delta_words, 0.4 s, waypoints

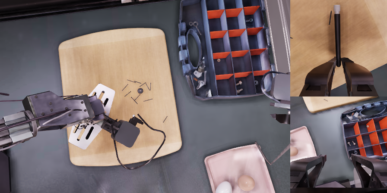R 291 737 102, -41 91 5, 12 -1 99, 54. L -125 841 76, -4 100 2, -45 -1 -89, 8. Camera 888, 0 99 16, 100 0 0

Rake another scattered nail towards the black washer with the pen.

R right 0 tipaway 0 L left 1 down 4 near 12 tipright 1 close 8
